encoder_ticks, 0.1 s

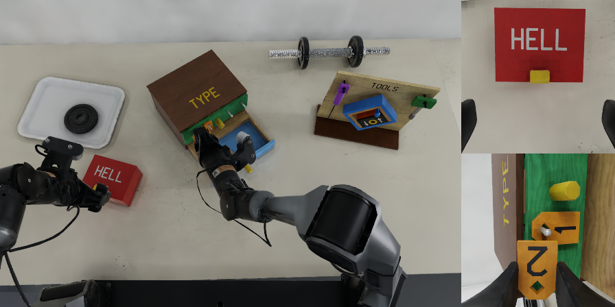R joints 60 116 -55 51 -44 60, 357 51 111, 85 37 -38, -32 -22 -92, 29. L joints 8 66 -40 -9 55 30, 219 303 156, 25 -8 -97, -30 -95 0, 104. Camera -1 -4 865, 38 -2 -92, -3 -100 1
2725,3366,1427,2632,1549,2726,29,2142,2794,1587,1943,2676,2390,104

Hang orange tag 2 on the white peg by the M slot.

2723,3371,1421,2639,1566,2726,19,2142,2794,1587,1943,2676,2390,105
